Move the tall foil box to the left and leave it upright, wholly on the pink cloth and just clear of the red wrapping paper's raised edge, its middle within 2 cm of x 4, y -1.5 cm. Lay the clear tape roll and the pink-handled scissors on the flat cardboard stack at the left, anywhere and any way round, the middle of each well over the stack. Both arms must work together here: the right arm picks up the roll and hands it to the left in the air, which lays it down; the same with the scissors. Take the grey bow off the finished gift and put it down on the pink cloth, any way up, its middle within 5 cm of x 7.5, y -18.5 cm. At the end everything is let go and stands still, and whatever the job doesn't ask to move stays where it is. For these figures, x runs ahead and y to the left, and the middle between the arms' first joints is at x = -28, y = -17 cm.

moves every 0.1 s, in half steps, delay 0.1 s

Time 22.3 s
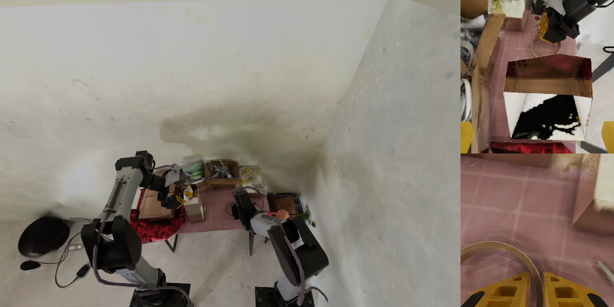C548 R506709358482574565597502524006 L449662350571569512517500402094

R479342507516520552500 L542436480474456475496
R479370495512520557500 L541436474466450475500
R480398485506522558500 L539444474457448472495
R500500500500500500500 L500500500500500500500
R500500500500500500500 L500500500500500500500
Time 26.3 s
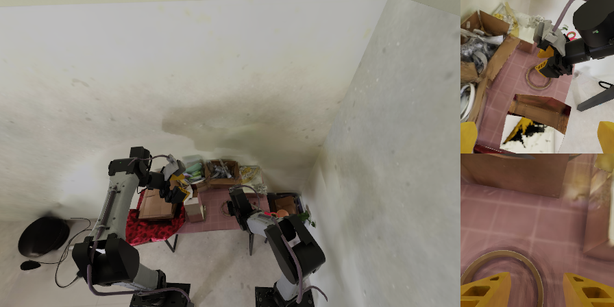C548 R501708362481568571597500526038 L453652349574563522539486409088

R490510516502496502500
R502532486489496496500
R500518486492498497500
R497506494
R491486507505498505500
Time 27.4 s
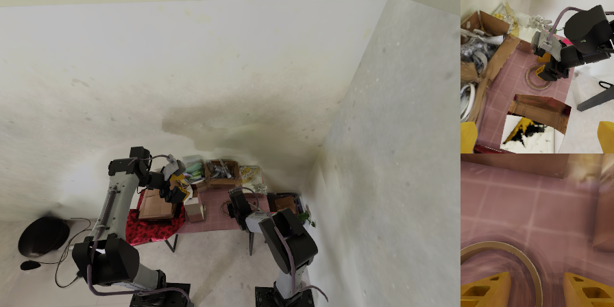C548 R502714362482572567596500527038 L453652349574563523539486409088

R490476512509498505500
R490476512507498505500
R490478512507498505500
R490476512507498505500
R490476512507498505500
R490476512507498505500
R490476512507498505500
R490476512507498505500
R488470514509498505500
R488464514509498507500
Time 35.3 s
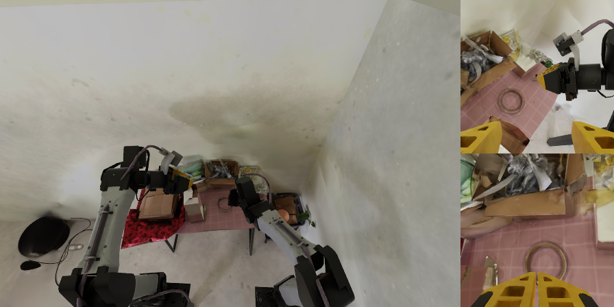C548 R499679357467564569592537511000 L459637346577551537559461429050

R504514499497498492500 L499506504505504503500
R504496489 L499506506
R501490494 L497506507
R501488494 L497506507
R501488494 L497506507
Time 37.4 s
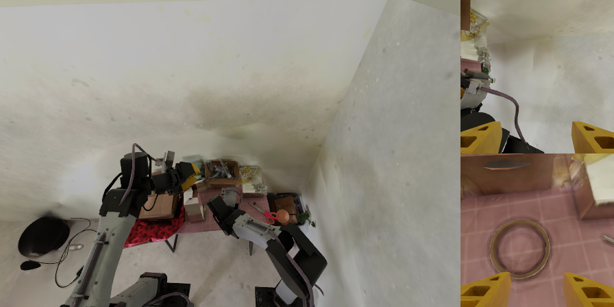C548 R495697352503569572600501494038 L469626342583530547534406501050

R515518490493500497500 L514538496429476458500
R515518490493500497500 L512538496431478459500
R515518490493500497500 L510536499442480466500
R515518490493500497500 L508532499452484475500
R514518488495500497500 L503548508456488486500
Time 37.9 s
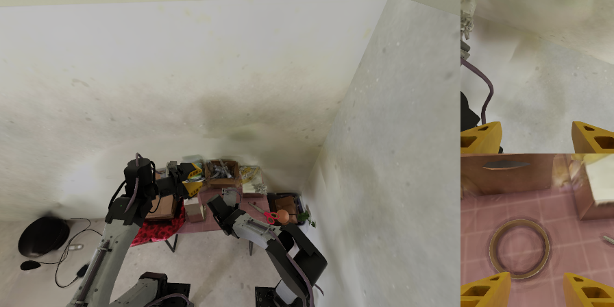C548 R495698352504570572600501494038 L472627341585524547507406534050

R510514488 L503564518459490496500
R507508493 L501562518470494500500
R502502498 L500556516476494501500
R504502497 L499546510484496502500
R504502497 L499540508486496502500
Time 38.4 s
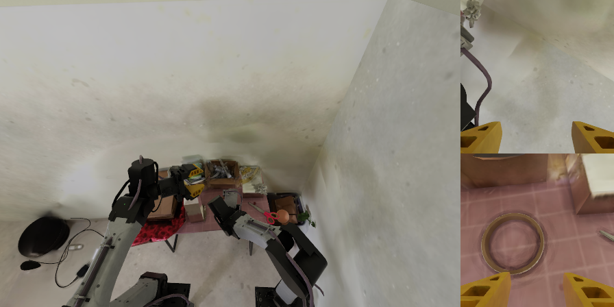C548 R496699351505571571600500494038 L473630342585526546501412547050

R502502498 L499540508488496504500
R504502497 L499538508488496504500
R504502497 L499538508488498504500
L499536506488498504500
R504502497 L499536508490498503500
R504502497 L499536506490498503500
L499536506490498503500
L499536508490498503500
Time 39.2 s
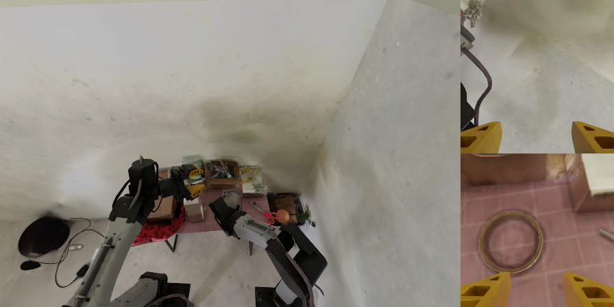C548 R497700351505571570600499494038 L473631342584527546501412548050

L499536506490498503500
R498496500 L499536506490498503500
R498496500 L499536506490498503500
R500498500500500500500 L499536506490498503500
R504506497498500498500 L499536506490498503500
R504508497 L499530506492498503500
R504508497 L499520506494498503500
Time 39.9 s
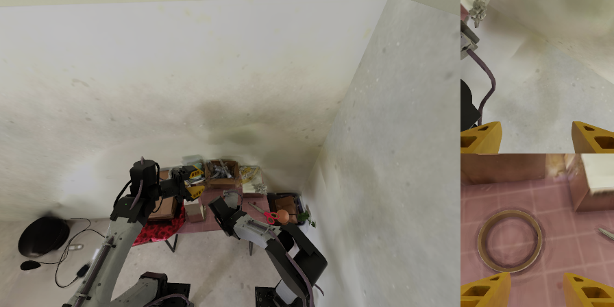C548 R497700351505571570600499494038 L473633342584528546501414551050

R502506498 L501512504
R502504500 L500508502
L500506502
L500506502
L500506500
L500506500
L500506500
L500506500
L500506500
L500506500
L500506500
L500504500
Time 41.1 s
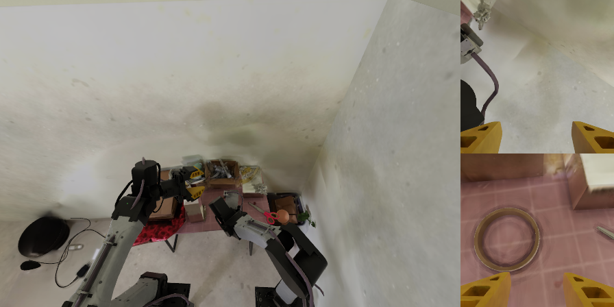C548 R497701350505572569600499494038 L472635343584529546501415552050

hold
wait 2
R490496526505500503500
R480490555511500508500
R482504573509500507500
R484512581509498505500
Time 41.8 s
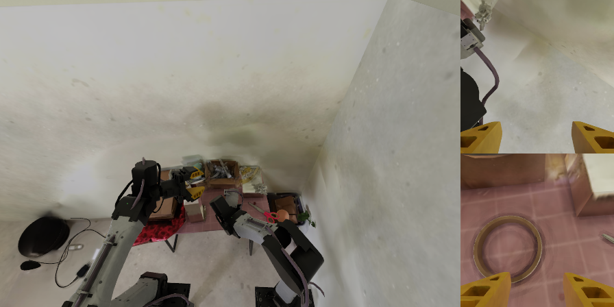C548 R497703355505570571600501493038 L472635343584530546502415552050

R487514567507496503500
R489516548504496501500
R485510537
R483508535505496503500
R485508533505496503500
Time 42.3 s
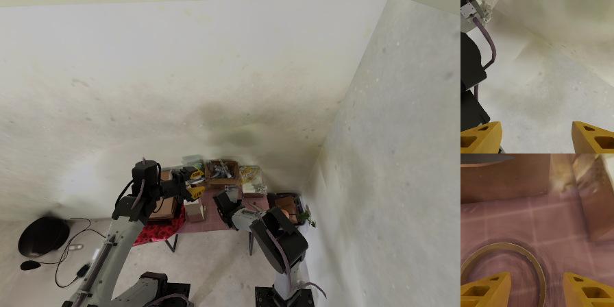C548 R497710364504569572600501493038 L472635343584530546502415552050

R486508530
R501526504493498497500
R513544478484498490500
R511532480487498492500
R510528482489498494500
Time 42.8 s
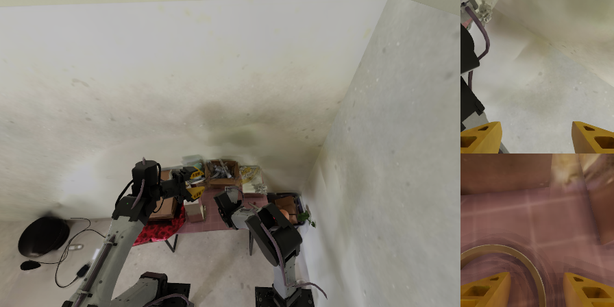C548 R498715365504570571600500494038 L473635343584530546502415552050

R506518489493500495500
R503508493495500497500
R503510493
R503510493
R503510493
R503510493
R503510493
R503510493
R501508496
R501506496
R501506496
R501506496
R501508496
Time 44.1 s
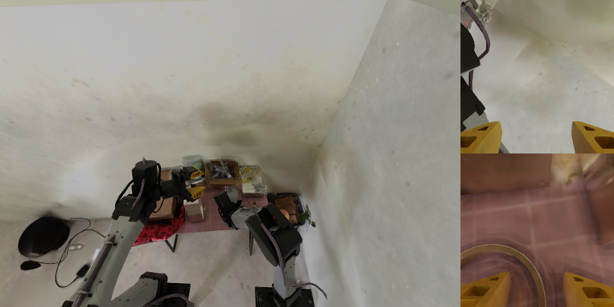C548 R498715365505570571600500494038 L473635343584530546502415552050

R501506496
R501506496
R501506496
R501508496
R501506496
R502504498498500500495
R502502498500500500495
R502504498500500500490
R502504498500500498490
R503504495498500498490
R503504495498500498490
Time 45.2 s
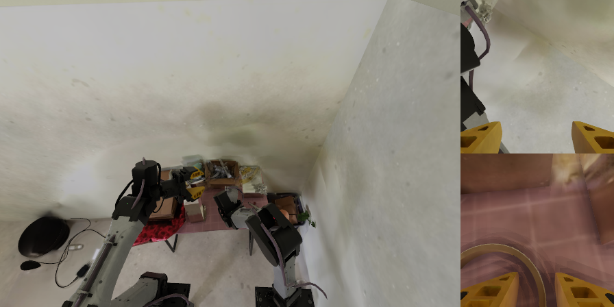C548 R497715365505571571600499494024 L473635343584530546502415552050

R502504498500500500490
R502504498500500500491
R504504497500500500493
R504504497500500500495
R504504497500500498495
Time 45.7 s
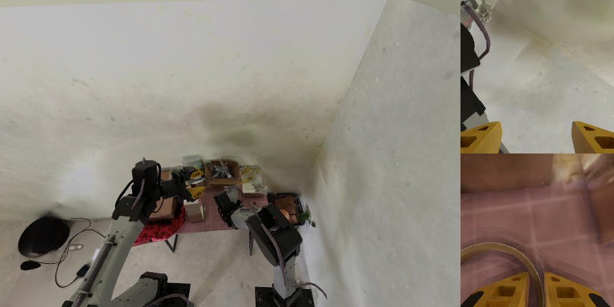C548 R497715365505571570600499494009 L473635343584530546502415552050

R504504497500500498495
R504504497500500498495
R504504497500500500505
R504504497
R504504497
R504504497
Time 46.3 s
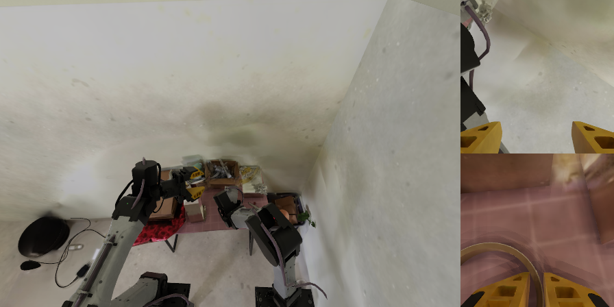C548 R497715365505571570600499494009 L473635343584530546502415552050

R494472501505500503500
R484438504511500508500
R479424505514500510500
R471412512518502514500
R470416518520502513500
R471422522520502515500
R488458516511502508500
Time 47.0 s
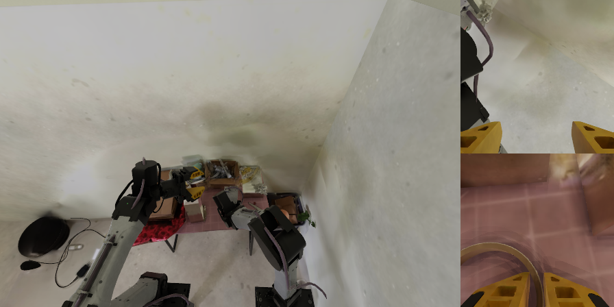C548 R498713362506572569600497495009 L473635343584530546502415552050

R505490509502502502500
R503488510
R497486510505502503500
R496484511507502505500
R496482511507502505500
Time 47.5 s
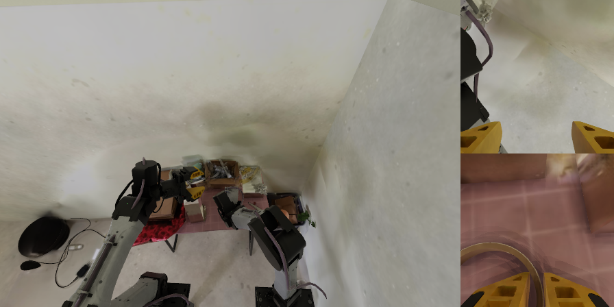C548 R499713362506573568600496495009 L473635343584530546502415552050

R494482511507502505500
R492480513507500505500
R492480513507500505500
R494480513507502505500
R494480513507502505500
R492480513507502505500
R494478513507502505500
R492478513507500505500
R492478515509500505500
R492478515509502507500
R483422525514504516500
R475366534522508527500
R475322526522510539500
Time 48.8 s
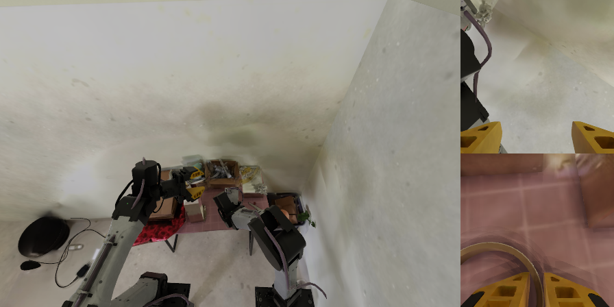C548 R500714360508575566600495495009 L473635343584530546502415552050

R471286522526512551500
R476300503520516566500
R480330487513518575500
R485378468501518579500
R486404460497518579500
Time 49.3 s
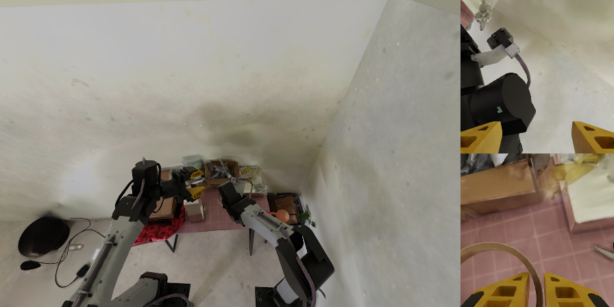C548 R500689357496575566597518486009 L473635343584530546502415552050

R483412456496518581500
R483418452492516582500
R476412459494516584500
R470404464498514585500
R469408464496514583500
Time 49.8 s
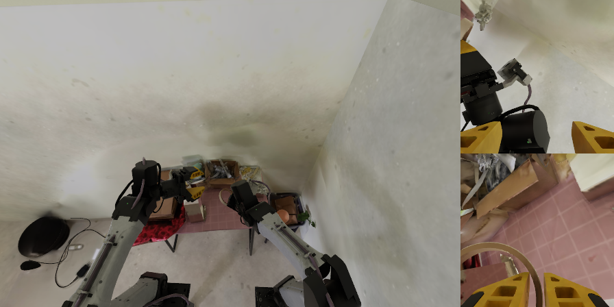C548 R500679348472572564578556472009 L473635343584530546502415552050

R469410466496514583500
R467412466494512582500
R467414464492512582500
R448408463490508582500
R432402463487504581500
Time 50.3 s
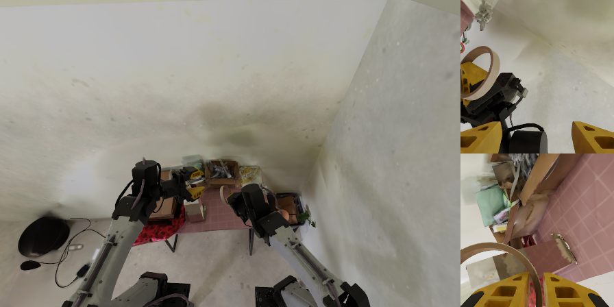C548 R496668342449557565543582462009 L473635343584530546502415552050

R425396487487508577500
R424392505486512573500
R441404511489514560500
R453406511493512550500
R473412506501508536500
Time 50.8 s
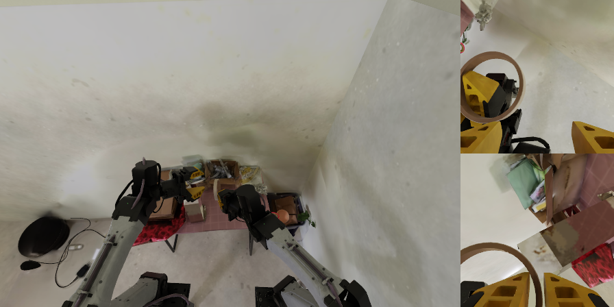C548 R484660342435542564507587451009 L473635343584530546502415552050

R483418507508506527500
R498452502506502513500
R506480499503498504500
R506480499
R502472500507498505500
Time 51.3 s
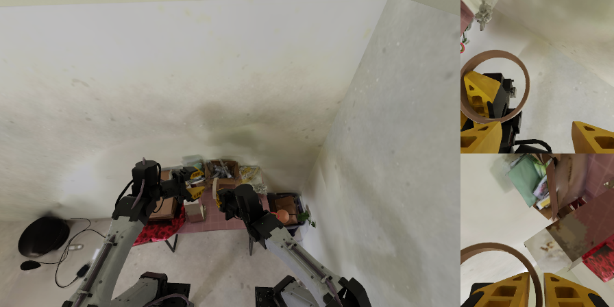C548 R483659342435541564500584446009 L473635343584530546502415552050

R498468498509496507500
R495468497509496507500
R495468497509496507500
R496468499509496507500
R495468497509496507500
R496468499509496507500
R496468499509496507500
R498468498509496507500
R496468499509498507500
R496468499509498507500
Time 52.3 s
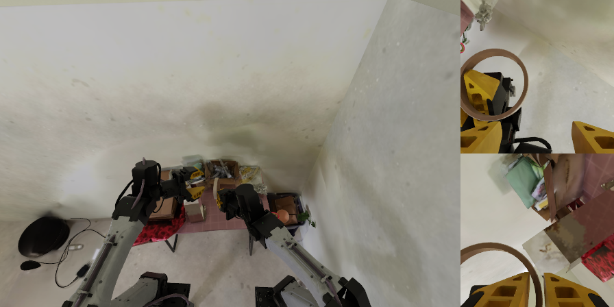C548 R483659342435542563500584445009 L473635343584530546502415552050

R496468499509498505500
R498478498507498503500
R500498500500498500500
R500508500498500498500
hold
R500484500507500503500
R498472500509498505500
R498470500509498505500
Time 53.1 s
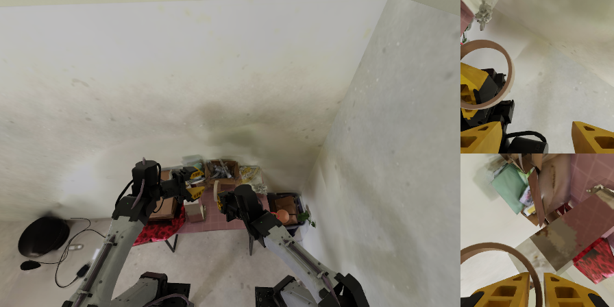C548 R484664342436547561503581441009 L473635343584530546502415552050

R498468502509498505500
R498468502509498505500
R498468502509498507500
R498466502511498506500
R498468502511498504500
R496468501511498504500
R496466501511498506500
R496466501509498507500
R496466501509498507500
R496466501511498506500
R496466501511498506500 L500502500
R496466501509498507500 L502506502498500500500
R496466501511498506500 L502508502
R496464503511498506500 L500508502
R496466503511498506500 L500506502
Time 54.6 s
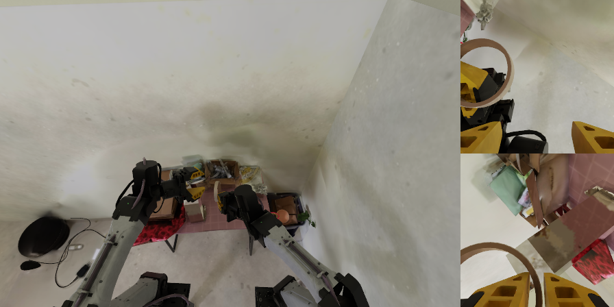C548 R484665342437547561503581441009 L473636343584530546502415553050

R496464503511498506500 L500504502
R496464503511498506500
R496464503511498506500
R496464503511498506500
R496464503511498506500
R498468500509498505500
R498472498507500505500
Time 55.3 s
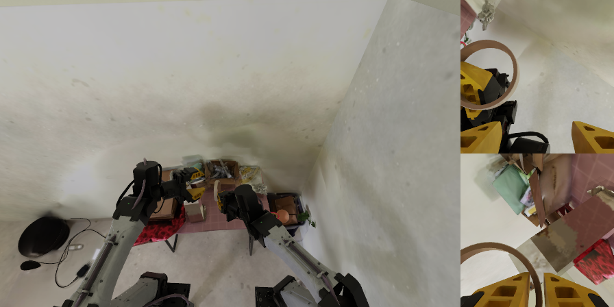C548 R484664342436546562502581442009 L473636343584531546502415553050

R498472500507500505500
R498472500507500505500
R498474498507500505500
R498474498507500505500
R500474498507500503500
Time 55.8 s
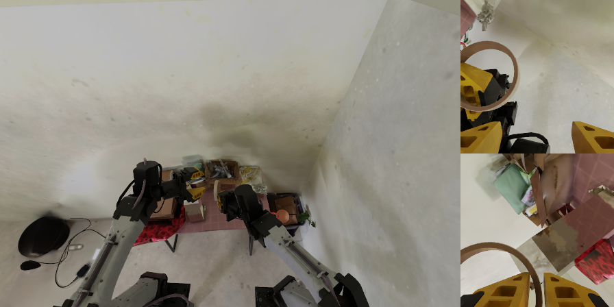C548 R484664342436545562502582442009 L473636343583531546502415553050

R500476498505500503500
R500476498505500503500
R498476498505500503500
R498476498505500503500
R500476498505500503500
R500476498505500503500
R500476498505500503500
R500476498505500503500
R500476498505500503500
R498478500505500503500
R498482500
R496484503
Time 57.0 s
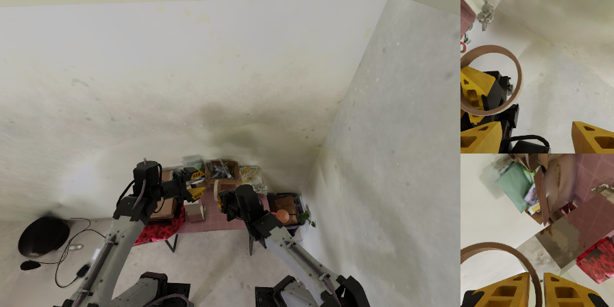C548 R484663342436544563502582443009 L473636343583531546502415553050

R496486503
R496486503
R498486502
R496486503
R496486503
R496486503
R498486502
R496486503
R496486503
R496474501507498505500
R494460501509498507500
R494452499511498508500
R492448499513496508500
R494462499509498507500
R494474501507498505500
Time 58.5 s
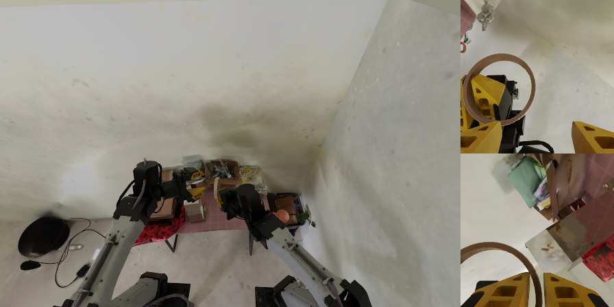C548 R484658342435540564500585447009 L473636343583531546502415553050

R494482501505498503500
R494484501
R494484501
R494484501
R494484501
R496488501
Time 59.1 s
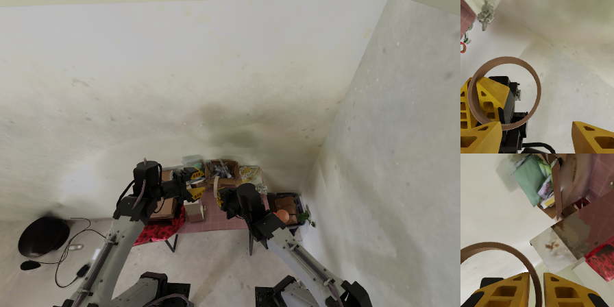C548 R484656342434539565499585448009 L473636343583531546502415553050

R496490501
R496490501
R496490501
R496490501
R496490501
R496492501
R498496500
hold
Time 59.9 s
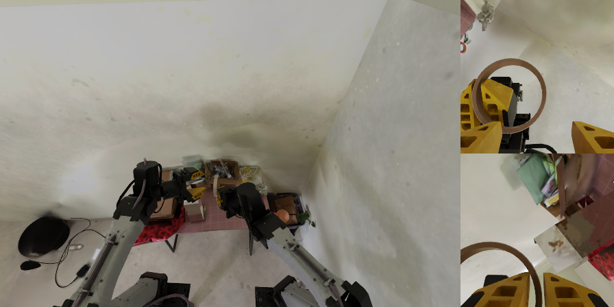C548 R483655342434537565498586449009 L473636343583531546502415553050

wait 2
L516500516504502499500
L533500530512502498500
L543510534506500499500
L545522532
L543522530496496501500
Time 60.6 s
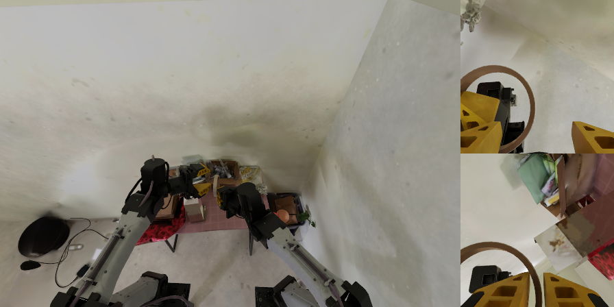C548 R483655342434537565498586449009 L479636347585526545503412547050

L537520529496494501500
L519520519492494501500
L505522509488492504500
L497514505492494503500
L496510501494496503500
